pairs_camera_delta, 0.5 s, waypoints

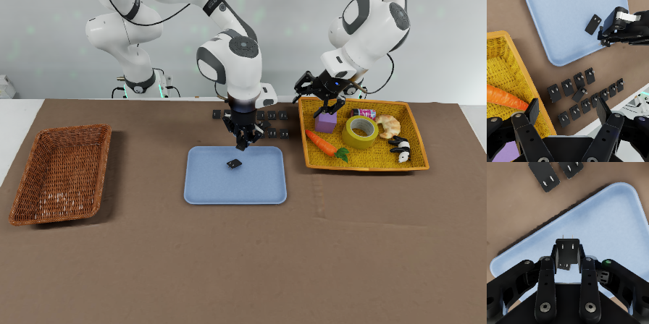R -1 -65 1012, -1 58 82, 86 43 -29, 29. L 184 -162 964, -48 48 73, -83 -52 -21, 76. Camera 868, 2 -58 -81

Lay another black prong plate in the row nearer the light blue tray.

R: position x=-4 y=-25 z=-4 rotation rx=+6.6 ry=+22.0 rz=+12.8 grip=-29 | L: position x=-22 y=-1 z=+10 rotation rx=-3.4 ry=-2.6 rz=+10.4 grip=-1
